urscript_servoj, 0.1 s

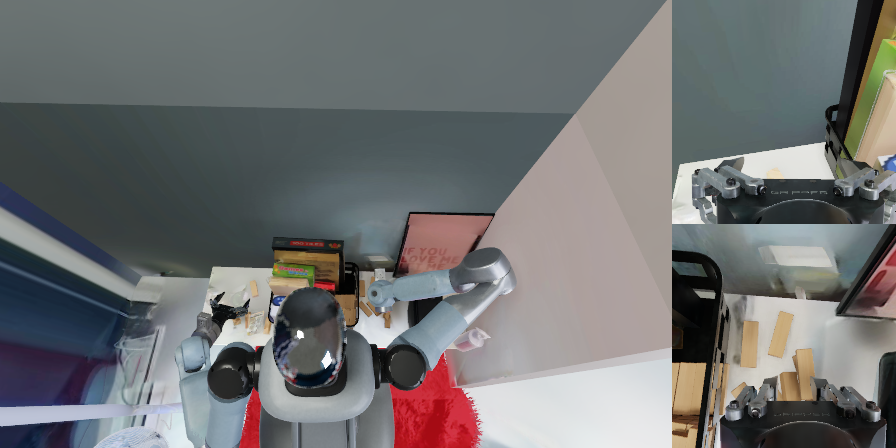R joints -136 -40 65 129 135 6 56, 330 -227 111, 30 -8 -95, -1 -100 8, 35. L joints 108 -79 -73 -136 -17 33 41, 300 334 225, 79 -21 -57, -26 -97 -1, 104. Camera -89 -50 1445, 50 0 -87, -2 -100 -1
servoj([-2.3710, -0.6943, 1.1337, 2.2581, 2.3590, 0.1133, 0.9830]) # right
rq_move(168) # right
servoj([1.8929, -1.3709, -1.2703, -2.3665, -0.2891, 0.5746, 0.7119]) # left
rq_move(0) # left

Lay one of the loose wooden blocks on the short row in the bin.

servoj([-2.3851, -0.6812, 1.0955, 2.2424, 2.2963, 0.1093, 0.9559]) # right
rq_move(166) # right
